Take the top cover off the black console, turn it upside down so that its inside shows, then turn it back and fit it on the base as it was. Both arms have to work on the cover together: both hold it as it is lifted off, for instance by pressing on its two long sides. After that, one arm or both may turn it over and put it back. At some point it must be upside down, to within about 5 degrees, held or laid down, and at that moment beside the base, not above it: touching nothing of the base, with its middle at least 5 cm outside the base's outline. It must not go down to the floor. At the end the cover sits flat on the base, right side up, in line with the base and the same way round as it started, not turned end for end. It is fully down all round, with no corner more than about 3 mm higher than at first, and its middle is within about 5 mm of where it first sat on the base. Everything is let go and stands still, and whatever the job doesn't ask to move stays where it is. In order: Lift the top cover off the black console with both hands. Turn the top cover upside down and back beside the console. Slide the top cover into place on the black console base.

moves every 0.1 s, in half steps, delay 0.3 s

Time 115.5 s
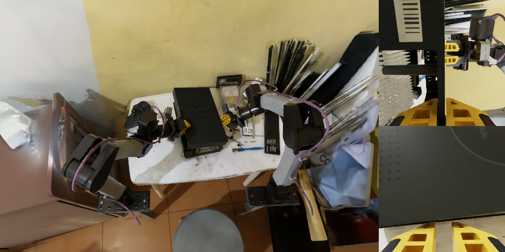C562 R535707362419557488485500599010 L500693351589524539522403508002

R481426476497498506500 L507436505510500501498
R481440476497498506500 L507450505510500501498
R478448477497498508500 L507458505512500499498
R478452479499496508500 L506464505512498499498
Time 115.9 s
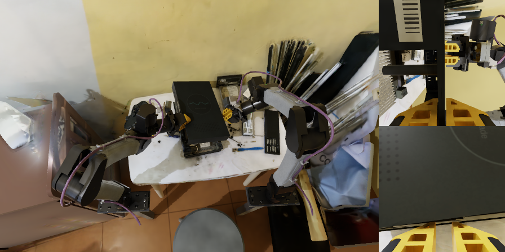C562 R535699362420558488486500599010 L500685351589524539523403508002

R478452479501496510500 L505466507514498500498
R478452481501496510500 L505464507514498500498
R478454481503496510500 L505466507514498500498
R478454481503496510500 L505466507514498500498
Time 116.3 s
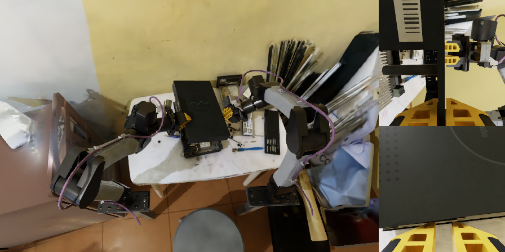C562 R536698362420559488486502599010 L500684351589525538523403509002

R476454481503496510500 L505466507514498500498
R483458486503496510500 L505458507514498500498
R491460489503496510500 L505448507514498500498
R506470499503496510500 L499434506514498500498
R523478509505496511500 L493420505514496498498
R540494521503498510500 L478414499522494499498
R555518526 L464406496530494497498
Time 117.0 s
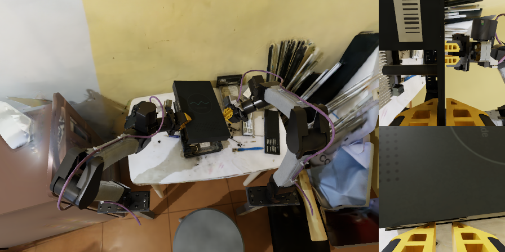C562 R536698361420559487486503599010 L501683351589526538524403510002

R567536528 L448396494552494502498
R568540522501498492500 L436392493572496508498
R553532514503496492500 L423400487594500521498
R543526507503496490500 L418418477609504533498
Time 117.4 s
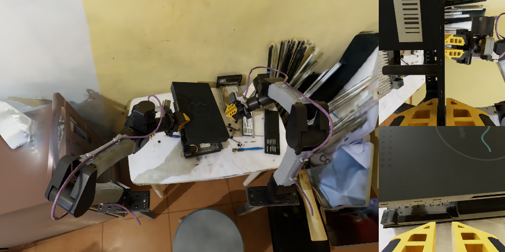C562 R541697366415552487485501599010 L497679348588528539526404511002

R530520499501496490500 L415436466625508551498
R523518497499498490500 L414444462638512562498
R519516496499498490500 L414448460649512573498
R519518496497500490500 L414450458654512582498
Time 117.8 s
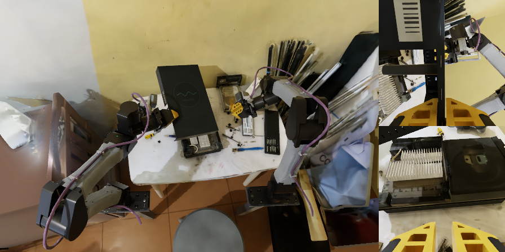C562 R546699368415551487484499599010 L484669347584521551538411474002

R519518496497500490500 L419458454655512590498
R519518496497500490500 L423462453652512596498
R517518496497500490500 L431470454647512601498
R512514497499500490500 L437476454643512605498
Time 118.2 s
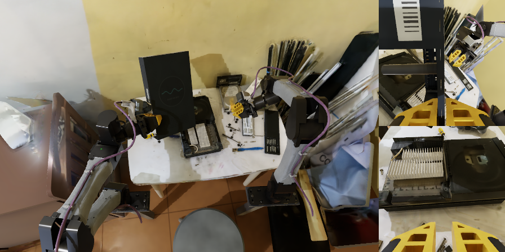C562 R547699368415551487484499599010 L469666343578514561561461432002

R508512497499500492500 L449482456639512608498
R504508496 L456486459634512610498
R502504498 L472486463623512607498
L480486467615512602498
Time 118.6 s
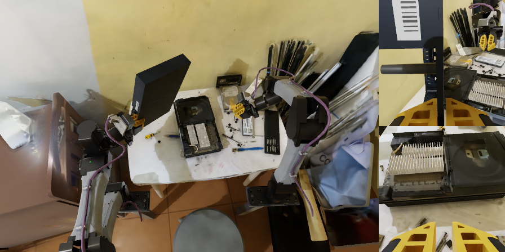C562 R548700368417554487484500599010 L455663339572508569562540432002

L491484473600512590498
L497488477586510578498
L502490482566508560498
L504494486551506546498
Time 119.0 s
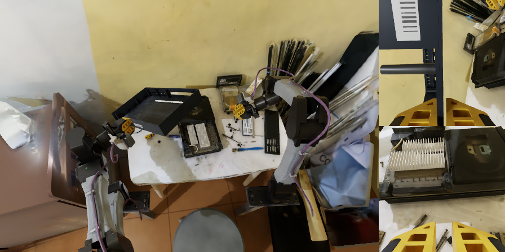C562 R549701368418555486484500599010 L450662336570505571527590467002

L501496488533504530498
L499496490520502516498
L499496492513500510498
L499496492507500505498
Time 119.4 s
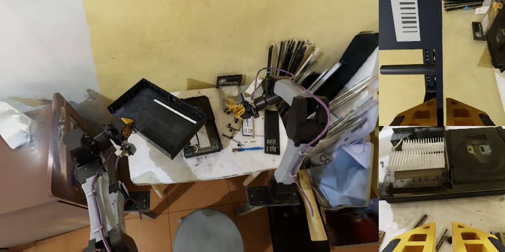C562 R549701368418555486484500599010 L450662335572504569502600492002

L499498492
L499498492
L501500494
hold
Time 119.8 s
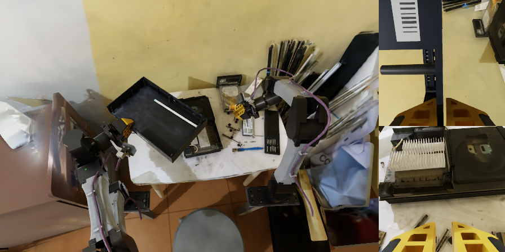C562 R549701368418555486484501599010 L450661334572504569499600496002

hold
hold
hold
hold
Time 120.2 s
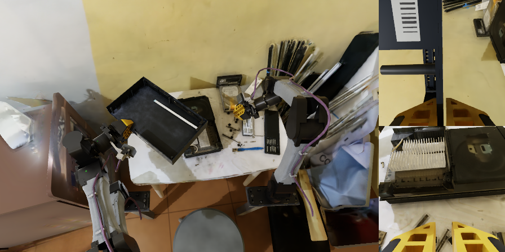C562 R549701368418555486484501599010 L450661333572503569498600498002

L500500500491498491498
L500500500484498484498
L502500502466498466498
L506500505449498452498
L515500508429500435498
L523500511412500422498
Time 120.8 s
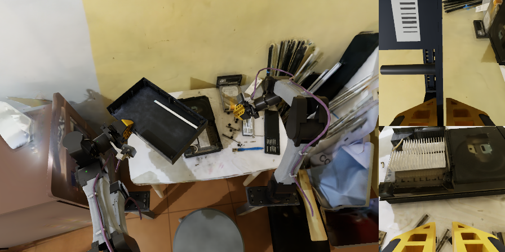C562 R549701368418555486484501599010 L450661333572503569503600493002

L536500516397500412498
L540500523384498406498
L547498530376496407498
L548494534372494409498
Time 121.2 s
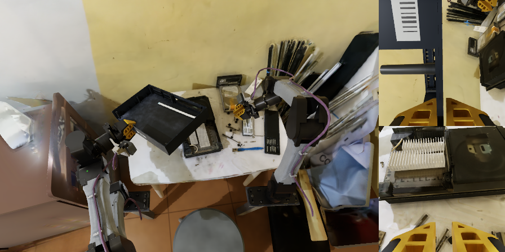C562 R549701368418555486484501599010 L455661332577503564531586459002

L556486539371490413498
L560478539373488417498
L564478542376486421498
L565478544378486426498
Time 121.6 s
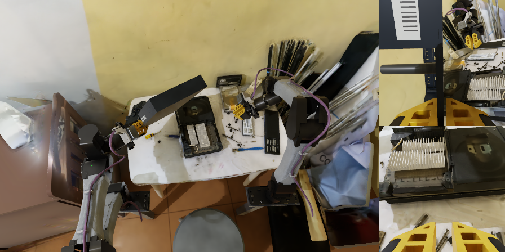C562 R549701368418555486484501599010 L465665334583508556553525419002

L567480544381484428498
L569474546387482431498
L571464546403482436498
L573456549416482442498
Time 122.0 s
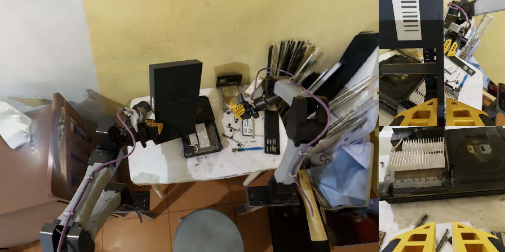C562 R549701368418555486484501599010 L478672338586519548550446432002

L571456548435484450498
L569458548451486456498
L563462547474490465498
L559464547489494471498
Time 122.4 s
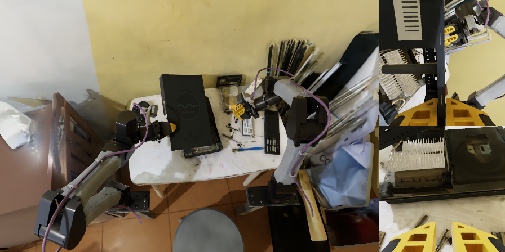C562 R549701368417555486484501599010 L489681340587528540536408485002

L549462544508496479498
L542462539522498482498
L532464536530500485498
L525474529530500487498
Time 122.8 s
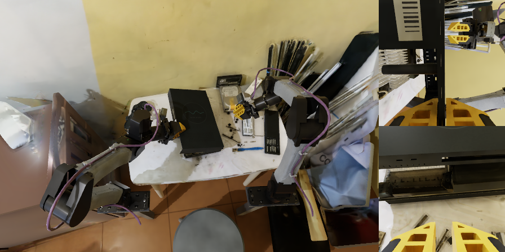C562 R549701368417555486484501599010 L496689342588531535528405514002

L519480524529498489498
L514486518527500491498
L513484514525500493498
L511482513523500495498
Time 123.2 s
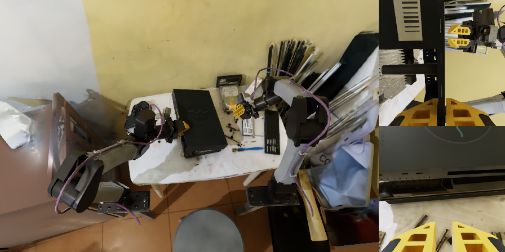C562 R549701368417555486484501599010 L499691345589527536525404511002

L511480511521498494498
L511478511521500494498
L511476511521500496498
L511474511519500496498
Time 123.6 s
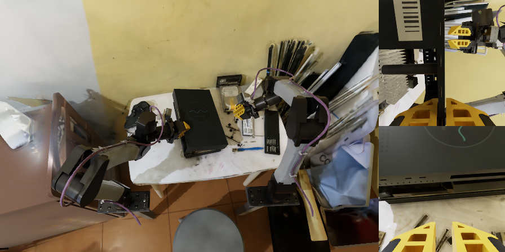C562 R549701368417555486484501599010 L499692346590525536524403509002

L509474511519500496498
L509474511519498496498
L509474511519498496498
L507474509519500496498
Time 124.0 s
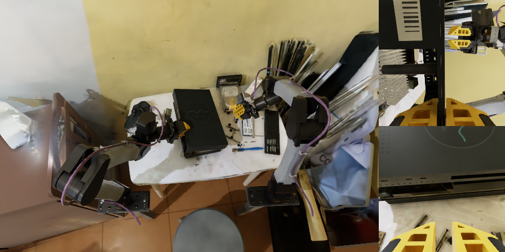C562 R549701368417555486484500599010 L499693346590525536523403509002

L505476509517500496498
L503482508512500497498
L501488506508500499498
L500494504
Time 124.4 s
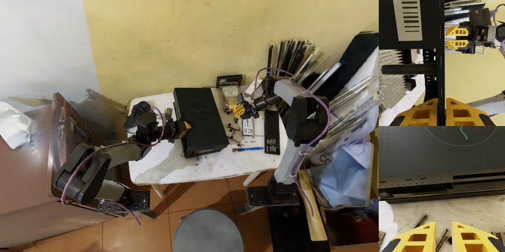C562 R549701368417555486484500599010 L500691346590522538522403505002

L500496502
hold
hold
hold
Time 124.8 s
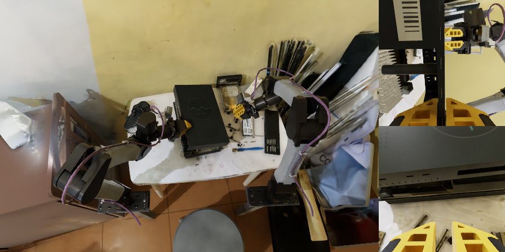C562 R549701368417555486484500599010 L501690347590521538522402501002

hold
hold
hold
hold
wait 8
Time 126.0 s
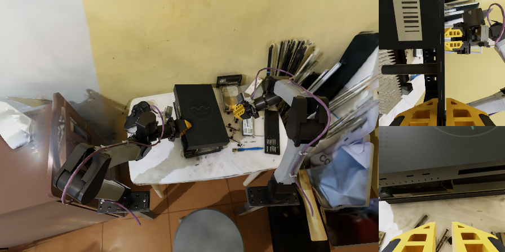C562 R549701368417555486484500599010 L501689347590520538522402501002

hold
R506506503 L498512500500502498498
R511512505 L496522500500504496498
R507526507 L496532498
R500540504 L497536494502504496498
R490556503 L497536488504504496498
R484566502 L496540481504506496498
R475572503 L496542483502506496498
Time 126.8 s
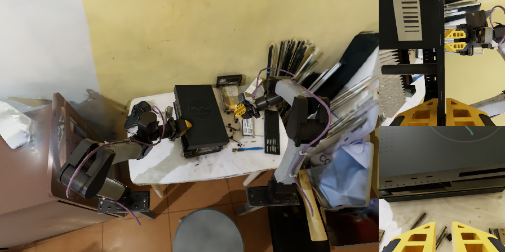C562 R550702369417555488485499599010 L501693349590521538522402501002

R470574503 L496540485502506498498
R462570502 L493532489502506496498
R459564505 L491524493504504496498
R459554507 L489520493502504496498
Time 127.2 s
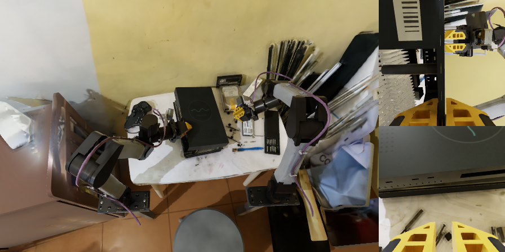C562 R548708368417555489485498599010 L501699349590521538522402501002

R459548505 L489518495
R457540503494502501500 L489518493498502498498
R458534501494502501500 L491520493496500498498
R460528499494502501500 L491520493494498497498
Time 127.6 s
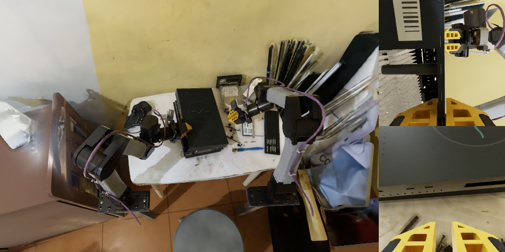C562 R543714369418555488484497599010 L501701350591519537521402501002

R464522500494502499500 L489520491492498497498
R472518501 L489520491490498497498
R474514501 L487518490490498497498
R476512501 L487518488492498499498
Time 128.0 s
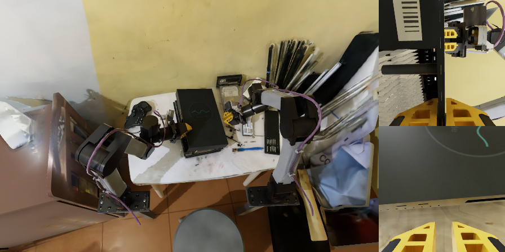C562 R538716368417555488485499599010 L501702350591519536520402501002

R478510499 L487518488492498499498
R478508497 L487518488494498499498
R480506498 L485520488494498499498
R482504498 L489518489494498499498
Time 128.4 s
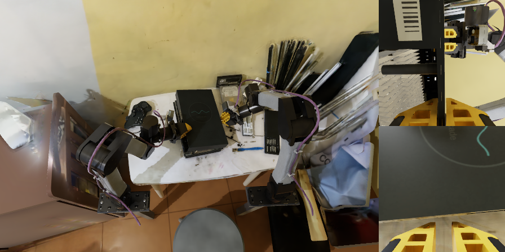C562 R535716368417555488485500599010 L501702350591519536519402503002

R486502500 L493514491
R488502501 L495512493
R488502501 L495512493
R490502501 L497512494
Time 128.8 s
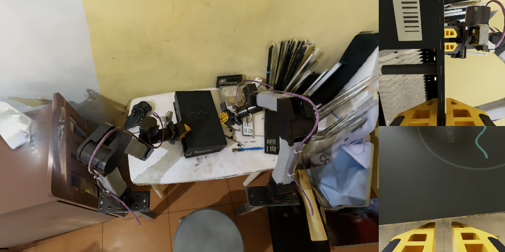C562 R534717368418555488486501599010 L500703350591519537518402504002

R492502501 L498508496
R494502501 L500508496
R494502501 L500506496
R496502500 L500506498
